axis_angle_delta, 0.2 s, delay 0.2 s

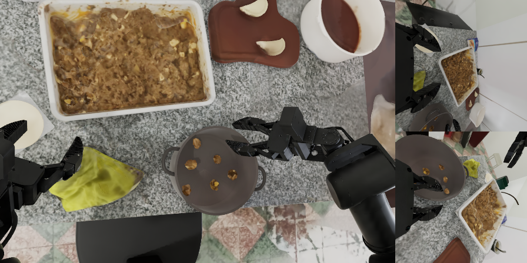R 368 -136 107, 18 59 -79, 89 -44 -12, 44. L 366 287 185, 67 -34 -65, -32 -93 16, 96. Camera 302 204 852, 9 -31 -95, -3 -95 31

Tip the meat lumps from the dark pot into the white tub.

right position: -1.3 -4.2 3.2; rotation: 0.34 0.92 -0.17 11.4; gripper: 4.5
left position: -0.5 -5.0 -1.2; rotation: -0.47 0.79 -0.39 14.3; gripper: 7.8
